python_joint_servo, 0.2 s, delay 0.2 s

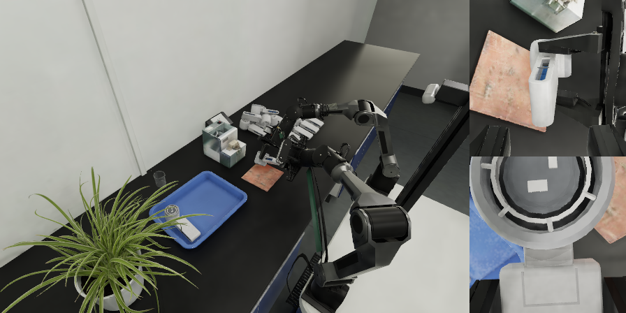R joints 24 122 -101 34 58 53, 408 3 132, 12 55 -83, -65 -59 -49, 44. L joints -45 77 -57 32 30 -94, 304 62 230, 73 -32 -61, 16 -78 61, 40. Camera 0 741 842, 48 -60 -64, -78 -62 0
right.servo_j([0.417, 2.129, -1.759, 0.595, 1.017, 0.933])
right.gripper.move(0.044)
left.servo_j([-0.790, 1.342, -0.987, 0.565, 0.520, -1.634])
left.gripper.move(0.040)

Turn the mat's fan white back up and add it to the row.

right.servo_j([0.409, 2.109, -1.769, 0.688, 1.057, 0.930])
right.gripper.move(0.000)
left.servo_j([-0.790, 1.346, -0.994, 0.576, 0.506, -1.632])
left.gripper.move(0.039)
